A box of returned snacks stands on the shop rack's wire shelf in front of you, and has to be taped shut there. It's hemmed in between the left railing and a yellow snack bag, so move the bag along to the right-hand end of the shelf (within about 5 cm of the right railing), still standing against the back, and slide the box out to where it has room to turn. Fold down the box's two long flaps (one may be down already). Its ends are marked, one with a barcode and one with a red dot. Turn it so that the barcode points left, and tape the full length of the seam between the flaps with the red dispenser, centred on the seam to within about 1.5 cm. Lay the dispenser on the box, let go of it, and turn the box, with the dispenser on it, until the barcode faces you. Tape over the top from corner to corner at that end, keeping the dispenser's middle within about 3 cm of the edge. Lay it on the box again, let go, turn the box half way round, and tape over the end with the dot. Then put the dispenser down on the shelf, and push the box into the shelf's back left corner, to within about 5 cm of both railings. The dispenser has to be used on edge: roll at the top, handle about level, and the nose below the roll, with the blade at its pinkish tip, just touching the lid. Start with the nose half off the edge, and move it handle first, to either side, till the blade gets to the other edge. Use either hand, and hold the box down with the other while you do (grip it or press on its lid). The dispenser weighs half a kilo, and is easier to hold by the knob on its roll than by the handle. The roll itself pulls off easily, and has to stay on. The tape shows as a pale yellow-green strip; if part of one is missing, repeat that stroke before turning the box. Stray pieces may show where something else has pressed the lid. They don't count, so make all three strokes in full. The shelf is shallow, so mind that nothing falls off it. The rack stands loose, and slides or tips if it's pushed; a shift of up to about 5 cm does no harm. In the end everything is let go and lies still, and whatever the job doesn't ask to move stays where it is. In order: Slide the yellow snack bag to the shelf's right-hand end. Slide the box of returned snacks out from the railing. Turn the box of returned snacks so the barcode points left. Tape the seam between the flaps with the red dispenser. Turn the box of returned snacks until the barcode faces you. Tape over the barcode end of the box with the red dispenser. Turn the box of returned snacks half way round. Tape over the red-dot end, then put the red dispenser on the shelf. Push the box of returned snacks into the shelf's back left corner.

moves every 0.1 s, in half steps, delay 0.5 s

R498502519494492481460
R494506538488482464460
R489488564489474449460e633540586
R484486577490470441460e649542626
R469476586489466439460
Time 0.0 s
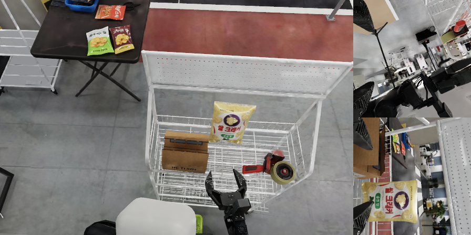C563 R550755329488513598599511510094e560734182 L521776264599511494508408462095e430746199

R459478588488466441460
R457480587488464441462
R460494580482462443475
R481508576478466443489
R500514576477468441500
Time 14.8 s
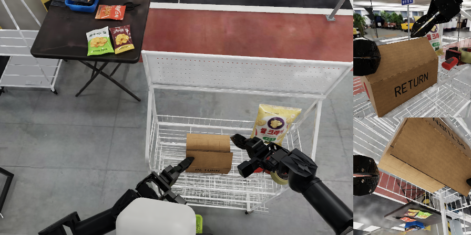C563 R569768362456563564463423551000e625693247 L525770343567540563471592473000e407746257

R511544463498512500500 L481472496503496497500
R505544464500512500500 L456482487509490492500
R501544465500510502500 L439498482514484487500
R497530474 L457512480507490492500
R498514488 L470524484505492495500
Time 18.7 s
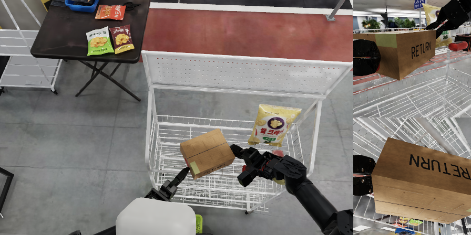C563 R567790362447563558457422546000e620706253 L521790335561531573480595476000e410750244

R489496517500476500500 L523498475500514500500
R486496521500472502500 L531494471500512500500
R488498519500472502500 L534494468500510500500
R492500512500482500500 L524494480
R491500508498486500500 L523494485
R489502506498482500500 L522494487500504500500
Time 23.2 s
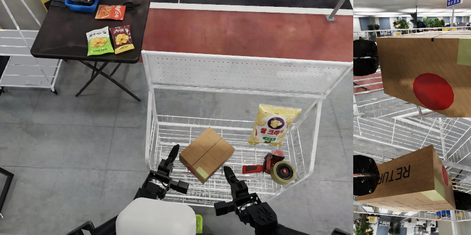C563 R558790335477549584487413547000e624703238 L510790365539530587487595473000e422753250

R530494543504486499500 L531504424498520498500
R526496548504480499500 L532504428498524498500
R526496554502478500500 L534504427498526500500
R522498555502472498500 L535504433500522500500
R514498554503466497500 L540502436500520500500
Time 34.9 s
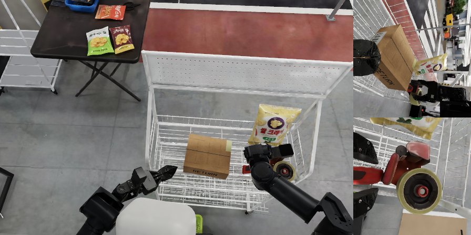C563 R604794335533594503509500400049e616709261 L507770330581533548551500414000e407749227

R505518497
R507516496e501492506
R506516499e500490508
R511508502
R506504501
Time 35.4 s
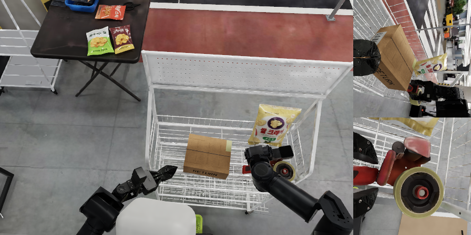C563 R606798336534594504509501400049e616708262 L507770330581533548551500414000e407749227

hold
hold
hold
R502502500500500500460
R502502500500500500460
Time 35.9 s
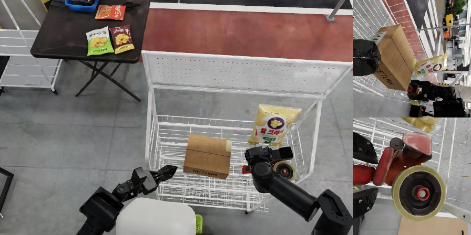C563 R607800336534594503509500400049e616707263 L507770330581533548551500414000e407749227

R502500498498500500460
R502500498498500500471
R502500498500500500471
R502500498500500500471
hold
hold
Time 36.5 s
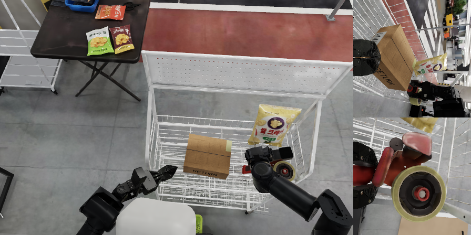C563 R607801336534594503509500400030e616707263 L507770330581533548551500414000e407749227

R500478500
R500454500
R499438506
R499432516
R499456515
R497480515
R498492511
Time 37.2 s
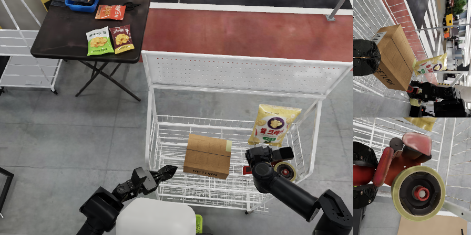C563 R607798333534594500509497400030e617706262 L507770330581533548551500414000e407749227

R498492511
R498492511
R498492511
R498494511
R499496506
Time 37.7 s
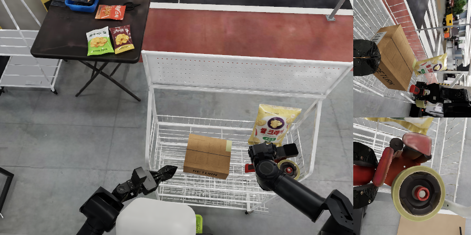C563 R608790334534594502509499400030e619703261 L507770330581533548551500414000e407749227

R501496504
hold
hold
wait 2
R496486509500480498490
R492472518497460495490
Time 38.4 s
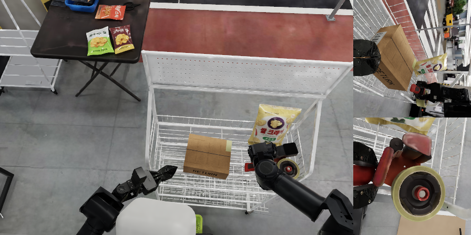C563 R607789335534594503509500400030e619702261 L507770330581533548551500414000e407749227

R482464522496446491490
R471464516494440491490
R461466510494438489490
R457466511496438489490
R450470506495438487490
R450470505497438484490
R447472501498438480490
R449474501499440478490
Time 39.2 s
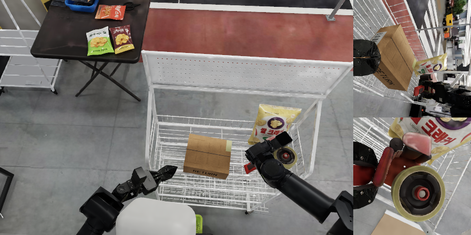C563 R602780340537592517554494416030e621697259 L507770330581533548551500414000e407749227

R451476500499442476490
R451478502500444473490
R452478504502444471490
R454478506504444469490
R459476511507446466490
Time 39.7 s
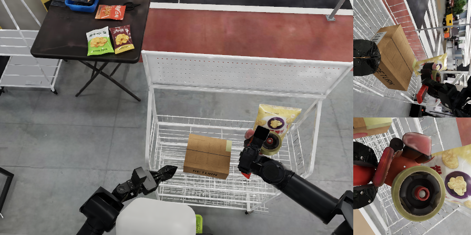C563 R589773342537586536589480458030e622694259 L507770330581533548551500414000e407749227

R460474515509448465490
R459474519511450465490
R457472521514452462490
R454472526518454461490
R451470529520454461490
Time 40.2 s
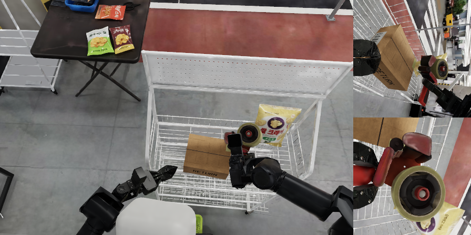C563 R579766344536574557589454504030e620694262 L507770330581533548551500414000e407749227

R447470530522456461490 L526500515502498498500
R443470530527458462490 L549500528
R437472530529458463490 L560506532
R432474525531460465490 L558510535
R422484517534460468490 L535526521
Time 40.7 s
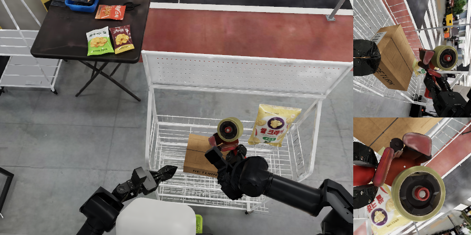C563 R569758351528551581559424528030e617696268 L507770330581533548551500414000e409749228

R416494508537460470490e481532514 L513536505
R420516490531462473490e482534510 L500538500
R426534477526464478490 L500526498
R455550479516478486490 L500520498
R481552490507490494490 L500522498
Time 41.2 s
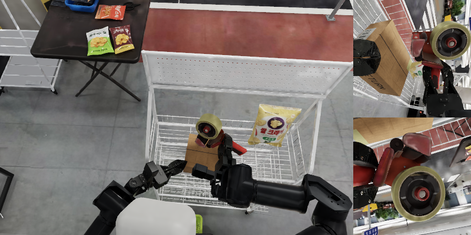C563 R553750360506517598521403516030e613700274 L519772337581531549552500414000e416753234

R495530497 L502516498e491498504
R497512497e499512494 L499514496e489496504
R496496499e501508494 L497514495
L497514495
R498496498 L497514495
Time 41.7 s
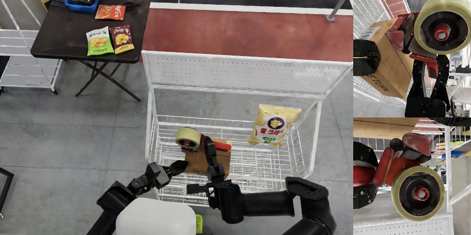C563 R538756358483498598503400498030e609706277 L519777338581531550552501415000e417753235

R498498498 L497514495
L497514497
L497514497
L497514497
L497514497
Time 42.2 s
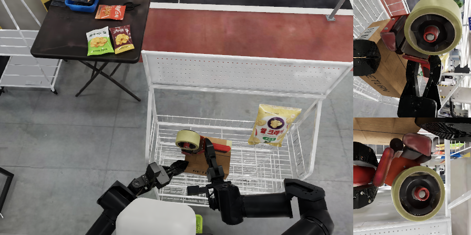C563 R538758357482498598503400498030e608708276 L520777338581530550552501415000e416753235

R498504500 L497514495
R498508500 L497514495
R500512502 L497514497
R502512502 L497514497
R502512502 L497514497
R502514500 L497514497
R502514500e500516490 L497514497
R502516500e500516490 L497514497
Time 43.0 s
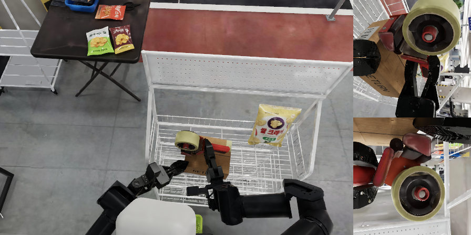C563 R537759357482497598503400498030e608709276 L520777338581530550552501415000e416753235

R500500500500500500490 L497514497
L497514495
L497514495
L497514497
L497514497
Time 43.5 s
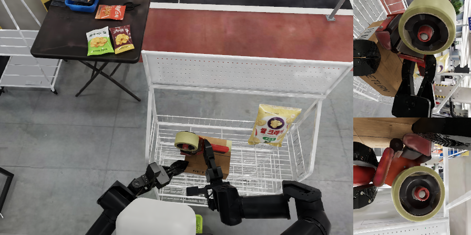C563 R537761357481495598504400496030e607710276 L520777338581530550552501415000e416753235

L497514495
L497514495
L497514497
R510502498 L497514497
R520502496 L497514495
R537504492 L497514497
R549504490 L497514497
R555504488 L497514497
R553504489 L497514497
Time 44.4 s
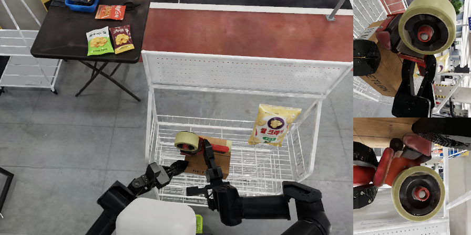C563 R537761357481496598504400497030e608710274 L520777338581530550552501415000e416753235

R553506489 L497514495
R555506488e527486455 L497514495
R555504488e525486454 L497514497
R557506488 L497514497
R555506490 L497514495
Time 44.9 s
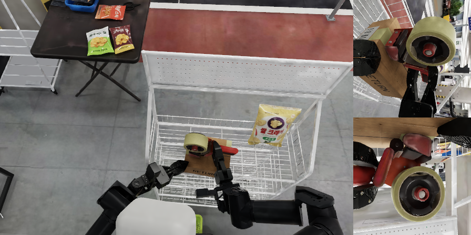C563 R549761355481496598504400496030e614705268 L520777338581530550552501415000e416753235

R557506490 L497514497
R559506490 L497514497
R559506490 L497514495
R559506490 L497514497
R559506490 L497514497
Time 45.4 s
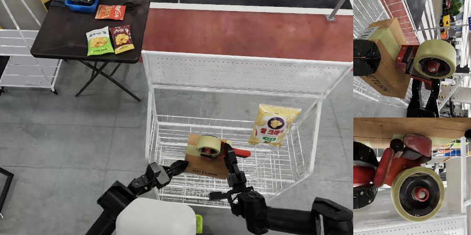C563 R562761352481496598504400496030e620700258 L520777338581530550552501415000e416753235

R559506490 L497514495
R559508490 L497514497
R555508490 L497514497
R547506492 L497514497
R541506491 L497514497
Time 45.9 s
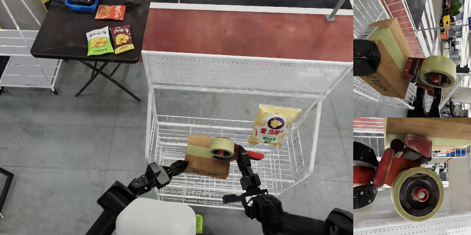C563 R575761349481495598504400496030e624695249 L520777338581530550552501415000e416753235

R525506495 L497514497
R518504498 L497514497
R518502498 L497514497
R522504497 L497514497
R520504496 L497514497
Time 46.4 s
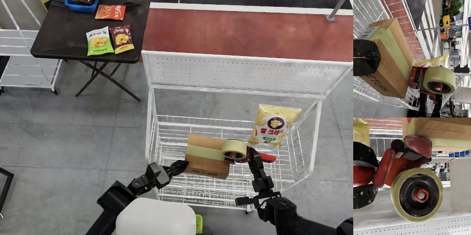C563 R587762347481496598504400497030e626692244 L520777338581530550552501415000e416753235

R518502496 L497514497
R520502496 L497514497
R518504496 L497514497
R512502498 L497514497
R508502498 L497514497
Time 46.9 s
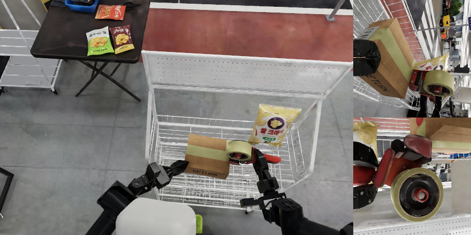C563 R590762346481496598504400497030e626691242 L520777338581530550552501415000e416753235

R504504499 L497514497
R504504499 L497514497
R500500500 L497514497
L497514497
L497514497
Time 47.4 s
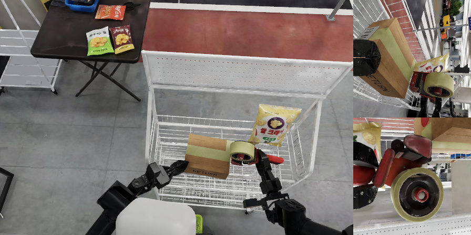C563 R593762346481496598504400497030e626691241 L520777338581530550552501415000e416753235

L497514497
L497514497
L497514497
L497514497
L497514497
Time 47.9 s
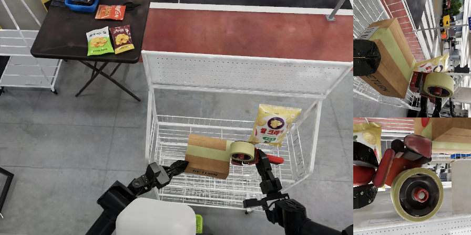C563 R593763346481496598503400497030e626690240 L520777338581530550552501415000e415752235

L497514497
L497514497
L497514497
L497514497
R500480500498502500490 L498486498501498504500
R500458500497504503490 L500460502503500505500
R497456503486520511490 L497454503525502513500
R491472504476534520490 L489462504543504521500
R467486499467532529490 L483492495547504531500
R453492498464530534490 L479502498548502535500
R432500496463524537490 L475516499547502539500
R409508497461518539490 L474522501546500541500
R394512500461514539490 L471528500544500542500
R389506507463512538490 L471534498542500544500
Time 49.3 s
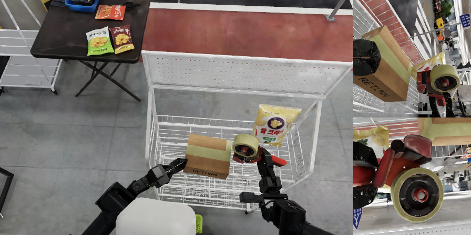C563 R594759345503516599517403515030e627686236 L516771339576530557549530418000e410751237

R388500511463516538490 L472538496541502547500
R399494515465520538490 L478538490539504547500
R408492518465524538490e469510584 L483538487537504547500
R416492518465526538490e466514573 L488538482533506548500
R432500515465530538490 L495532478525506540500
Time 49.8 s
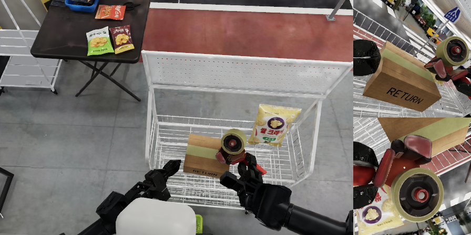C563 R572766341509557582555429544030e625686248 L508776340564531571528576442000e402747238

R445506510465534536490 L498526480519504533500
R468514511468534531490 L501514487508502519500
R480520512471534529490 L507504492
R496532509481524518490 L502496502
R499542506490512510490 L504496499
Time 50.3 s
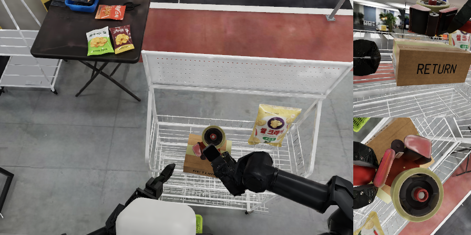C563 R548767340498584554583471547030e618688269 L503785337553531579490595469000e400746240

R500540502495504503490 L502496500
R500534500 L502496500
R498518500
R498508500
hold
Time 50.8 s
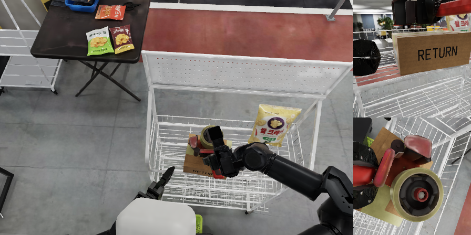C563 R543773342490592537595499530030e615689274 L503787336551533580482594472000e400746240

hold
hold
hold
hold
hold
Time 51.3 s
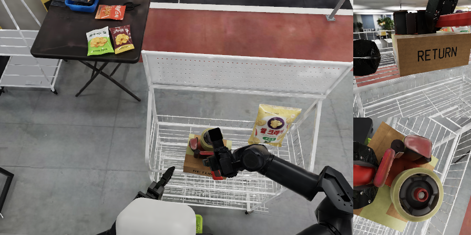C563 R543777342490593536596499529030e614691275 L504787336551533579482594473000e400746240

R500502500500500500521
R500502500500500500521
R500500500500500500518
R502502498500500500508
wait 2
R501502496
hold
R501472494
R502442491
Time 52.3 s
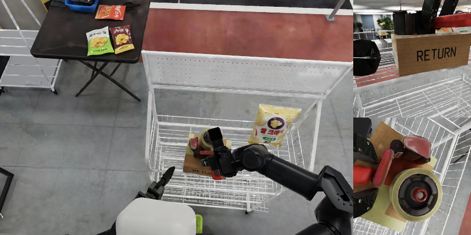C563 R543777342490593537596499529049e614691275 L504787336551533579482594472000e400746240

R506424501508494500500
R509426502516488501500
R534442495531474491500
R557456488545460482500
R578494473545456470500
R583524466537460462500
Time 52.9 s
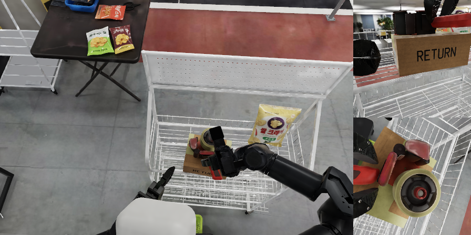C563 R544768340489592537595499531049e617688270 L504787336551533579482594472000e400746240

R546528468517478476500
R539534471519476474500
R557542480532462460500
R551564463533456454500
R535564462537450451500
